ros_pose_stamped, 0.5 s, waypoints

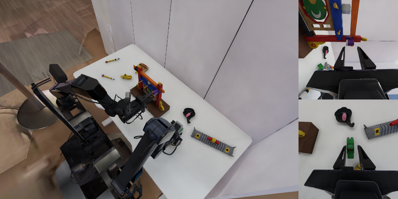R 390 -300 45, 82 8 -57, 8 -100 -1, 36. L 359 -99 210, 100 3 0, 0 2 100, 39. Camera 30 -471 900, 37 43 -82, 76 -65 0
right_pose: {position: {x: 0.3905, y: -0.3002, z: 0.0453}, orientation: {x: -0.884, y: -0.035, z: -0.465, w: 0.025}}
right_gripper: {position: 0.0358}
left_pose: {position: {x: 0.3586, y: -0.0987, z: 0.2102}, orientation: {x: 0.488, y: 0.513, z: 0.501, w: 0.497}}
left_gripper: {position: 0.0386}

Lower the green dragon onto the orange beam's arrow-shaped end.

right_pose: {position: {x: 0.4182, y: -0.2921, z: 0.0277}, orientation: {x: -0.882, y: -0.044, z: -0.468, w: 0.027}}
left_pose: {position: {x: 0.3585, y: -0.0988, z: 0.2103}, orientation: {x: 0.488, y: 0.513, z: 0.501, w: 0.497}}
left_gripper: {position: 0.0394}
